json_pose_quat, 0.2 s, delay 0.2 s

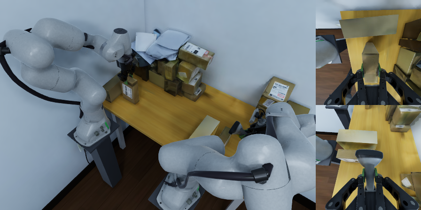R 348 -427 169, -2 62 -78, 99 9 5, 32. L 287 299 183, 3 1 -100, 100 2 3, 44. Camera -408 -445 1113, 52 39 -76, 60 -80 0
{"right": {"position": [0.348, -0.427, 0.169], "rotation": [0.227, -0.631, -0.701, -0.240], "gripper": 0.032}, "left": {"position": [0.287, 0.299, 0.183], "rotation": [0.007, 0.700, 0.714, 0.013], "gripper": 0.044}}

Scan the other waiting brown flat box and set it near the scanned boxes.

{"right": {"position": [0.349, -0.426, 0.172], "rotation": [0.224, -0.635, -0.700, -0.237], "gripper": 0.000}, "left": {"position": [0.291, 0.301, 0.182], "rotation": [-0.003, 0.706, 0.708, 0.004], "gripper": 0.003}}
